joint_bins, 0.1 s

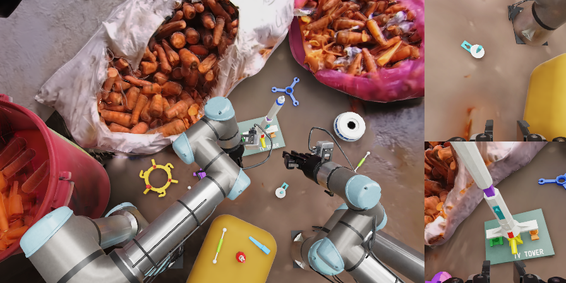R joints -43 -43 -140 -51 85 -138, 332 -169 283, 47 37 -80, 15 -93 -34, 28. L joints 43 -95 110 -98 -118 -130, 286 -3 245, -42 -25 -88, -91 15 39, 28. Camera 139 92 1265, 24 0 -97, 0 -100 0

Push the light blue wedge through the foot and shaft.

108 121 130 119 162 99 82 119 128 126 133 133 123 81
